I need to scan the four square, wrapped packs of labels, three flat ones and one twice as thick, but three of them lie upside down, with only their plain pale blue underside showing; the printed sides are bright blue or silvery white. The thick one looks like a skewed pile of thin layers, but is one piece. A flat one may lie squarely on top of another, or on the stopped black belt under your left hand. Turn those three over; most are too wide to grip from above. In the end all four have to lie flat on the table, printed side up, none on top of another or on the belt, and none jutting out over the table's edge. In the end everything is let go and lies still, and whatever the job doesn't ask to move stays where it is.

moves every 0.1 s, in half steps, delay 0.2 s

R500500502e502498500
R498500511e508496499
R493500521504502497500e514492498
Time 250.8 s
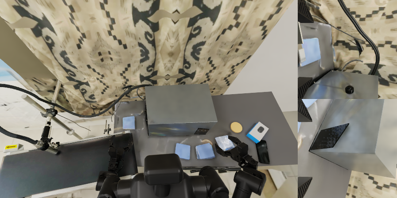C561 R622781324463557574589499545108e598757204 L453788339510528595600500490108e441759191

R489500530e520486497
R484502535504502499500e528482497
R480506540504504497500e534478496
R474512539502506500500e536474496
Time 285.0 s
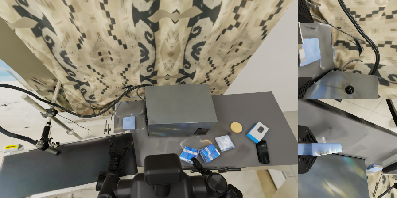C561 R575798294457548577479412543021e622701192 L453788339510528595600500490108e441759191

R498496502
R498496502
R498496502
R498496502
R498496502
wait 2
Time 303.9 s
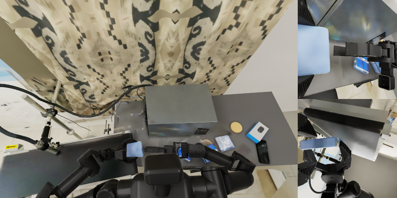C561 R493776307401515508483408466055e632748268 L483785310572562532505541409098e385721227

R505510505507496493500e501488520
R505506503505496495500e502492512
R502504502e501496506
hold
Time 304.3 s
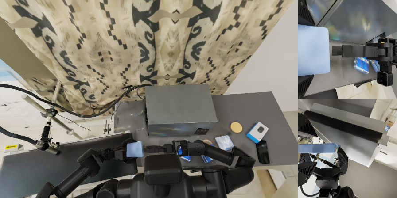C561 R493779307402520505480411460055e633745273 L483785310572562532505541409098e385721227

hold
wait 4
R490502502
R482504501
R476502500
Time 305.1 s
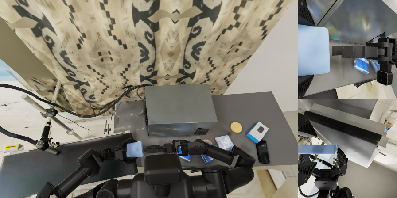C561 R493779308402521505479411459055e632745274 L483785310572562532505541409098e385721227

R482502499
R484502501
R484504501
R484504499
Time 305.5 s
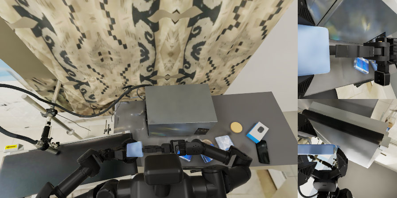C561 R490780308402521505479411459055e630748275 L483785310572562532505541409098e385721227

R486502498
R486502500
R488502500
R490502500498500500495
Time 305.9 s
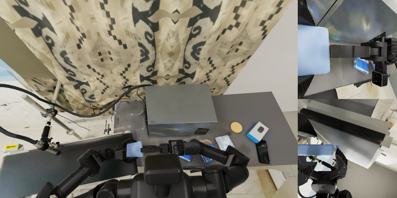C561 R487781308402521505479411459055e628750276 L483785310572562532505541409098e385721227

R490502500498500500495
R490500500
R489500498
R489502498
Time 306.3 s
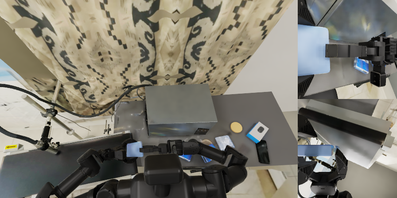C561 R485781308402521505479411459052e626751276 L483785310572562532505541409098e385721227

R490502500
R490502500
R490500500
R492500499
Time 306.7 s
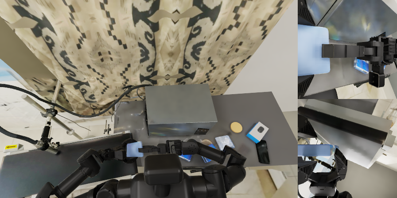C561 R483782308402521505479411459051e625753277 L483785310572562532505541409098e385721227

R494500499500500500479
R494502499500500500479
R494502499500500500464
R494500499500500500474
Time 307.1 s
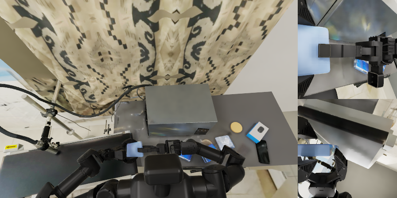C561 R482782308402521505479411459041e624754277 L483785310572562532505541409098e385721227

R496500501500500500484
R498502500500500500490
R498504500500500500491
R498504500500500500491
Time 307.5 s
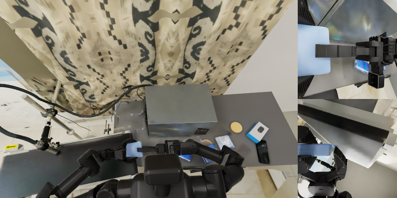C561 R481782308402520504480411459020e623754277 L482786310571562532505541409099e385721227

R500502500500500500491 L502498498
R500502500 L502498498
L502498498
L502498498
L502498498502500500514
L502498500502500500508
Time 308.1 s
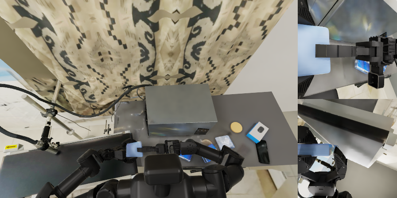C561 R481782308402520504480411459020e623754277 L482786310571562532505541409099e385721227

L502498500500502500506
L496504503
R498496498 L494506503
R498496498 L493506505
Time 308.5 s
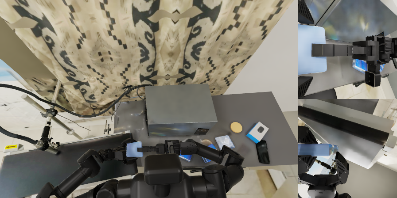C561 R481783309402521505479411459020e623754277 L484785309572561532505541409106e385721226

R498496498 L493506505
L493506505
L493506505
L493506505
L495504505
L496502503
L474462488
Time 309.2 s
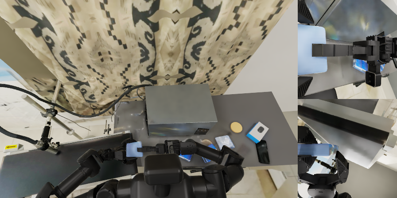C561 R481782308402520505480411459020e623754277 L483785309572562531504541409106e385721225

L451424474
L444402481
L443400487
L463440498
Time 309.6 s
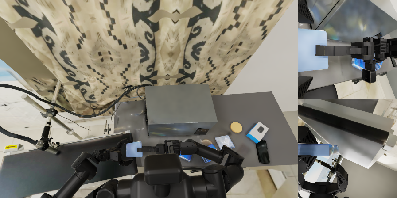C561 R481782308402520504480411459020e623754277 L477775305572562530504540408106e389723215

L487480506
hold
hold
R500500500456510501490
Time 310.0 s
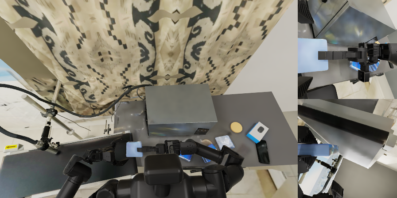C561 R481782308402520504480411459020e623755277 L471766304572562531504541409106e393724207

R500500500411520503490
R502508502399522503490
R503508504399522503490
R502508502397522503490
R502506500397522503490
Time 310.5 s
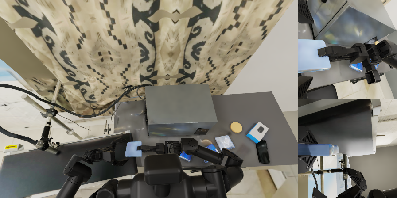C561 R481782308402521505481404521019e622757274 L471765304572562532504541409106e393724207

R501504496397522505490
R499500494399522505490
R499502492399520505490
R499496492398520507490
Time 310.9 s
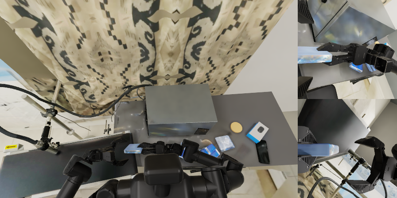C561 R481783309403522505493447585019e622759267 L471765304572562532504541409106e393724207

R501496496397522505490
R502494498399522505490
R500494500402520506490
R501494504400522507490
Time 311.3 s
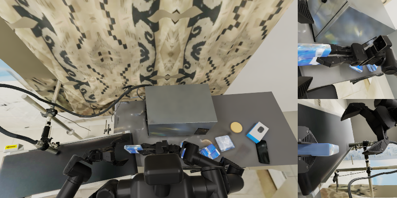C561 R481784308403522504509523597019e621761262 L471765304572562532504541409106e393724207

R501496508399522505490
R503500508399522505490
R502500510399524505490
R501502506399524505490
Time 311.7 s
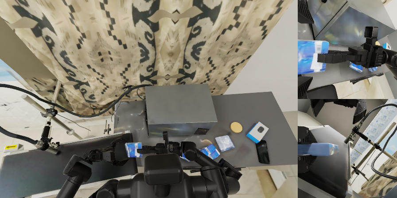C561 R481783307402522503520584551019e616765259 L471765304572562532504541409106e393724207

R501502504444514503490
R503504504486504500490
R503500504
R501500504
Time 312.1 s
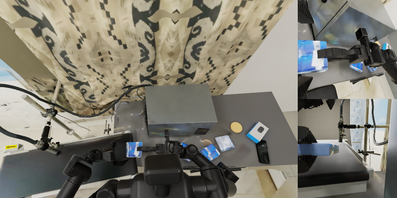C561 R481783307402521503521598499019e612768256 L471765304572562532504541409106e393724207

hold
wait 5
R507504505e501500494
R525514514500506500490e502500473
R550530522499516496490e505498444
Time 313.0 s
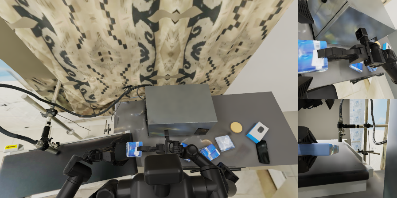C561 R481783308402521504521598499019e612768254 L471765304572562532504541409106e393724207

R577552524499522492490e509492419
R600568518496522488490e510484405
R619584509495524483490e510476401
R627590497492524479490e510468401
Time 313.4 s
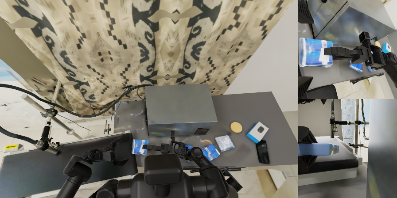C561 R493790312404524514524597497019e613767244 L471765304572562532504541409106e393724207

R623584482492520477490e510464411
R604568477493514481490e507468432
R566542481494508487490e505478459
R529518489497504494490e503490481
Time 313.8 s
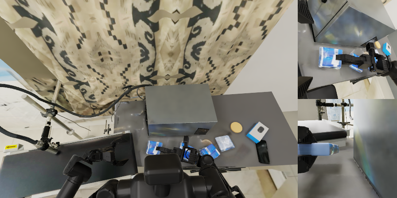C561 R517806312412538527537592489019e615761227 L471765304572562532504541409106e393724207

R507504495
hold
hold
hold
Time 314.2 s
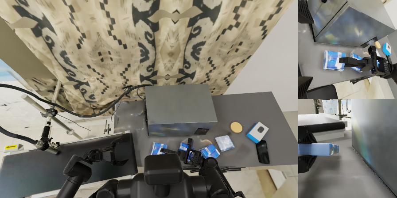C561 R523810310414542528540591486019e616759222 L471765304572562532504541409106e393724207

hold
R500510498
R500518498
R494518499497500492518
R490510504496500487517
R489504506495500485524
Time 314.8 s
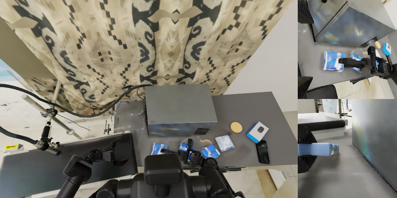C561 R523812310415544528541590486020e615759222 L471765304572562532504541409106e393724207

R487502504495500485516
R487500504496498487519
R488500504496498487513
R502500502496500488509
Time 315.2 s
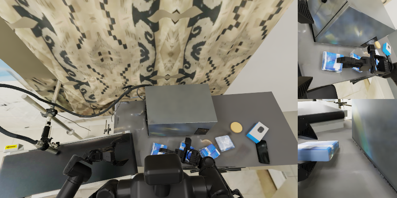C561 R521814310420554526551584482045e614761224 L471765304572562532504541409106e393724207

R510498496497500492500
R519502493499500492500
R523504492499500492500
R525506492497500492500
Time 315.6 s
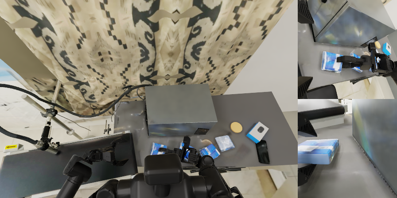C561 R522814310424561524557580480055e614762225 L471765304572562532504541409106e393724207

R525504492497500492500
R527504491497500492500
R525504492497500492500
R523468492500500500500
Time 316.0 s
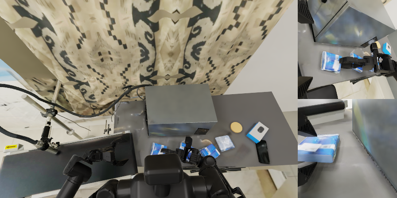C561 R526815309427565523561576479056e617759224 L471765304572562532504541409106e393724207

R521426492504500510500
R523412494506500511500
R523414494504500510500
R536426488507500519529
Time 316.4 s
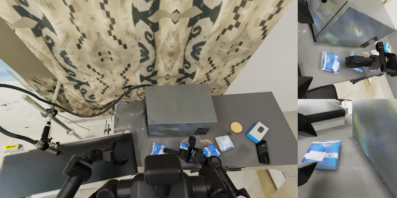C561 R530804308425562524558579480056e620755222 L471765304572562532504541409106e393724207

R552438483511500529529
R543476489505502515522
R522504498498504500509
R504504499
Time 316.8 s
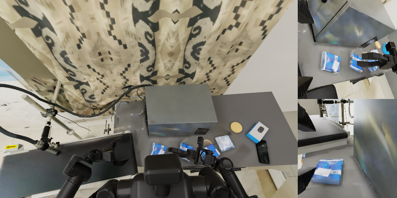C561 R536789305416547527545588486080e624748216 L471765304572562532504541409106e393724207

R502504500
hold
hold
hold
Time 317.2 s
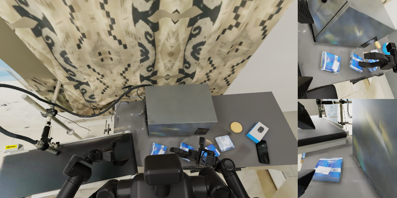C561 R538789305416547527545588485085e624747215 L471765304572562532504541409106e393724207

hold
hold
hold
hold
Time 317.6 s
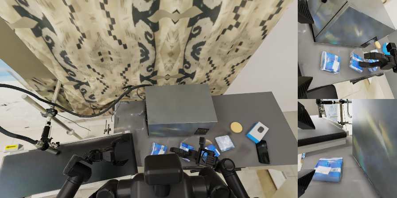C561 R538789305416547527545588485085e624747214 L471765304572562532504541409106e393724207

hold
hold
hold
hold
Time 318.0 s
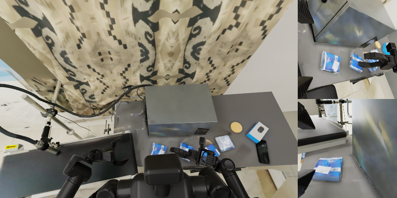C561 R538789305416547527545588484085e624747214 L471765304572562532504541409106e393724207

hold
hold
hold
hold
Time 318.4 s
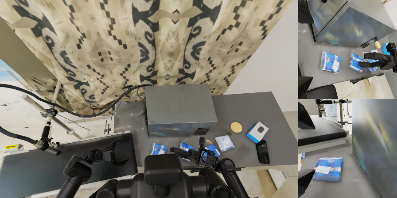C561 R538789305416547527545588484085e624747214 L471765304572562532504541409106e393724207

done
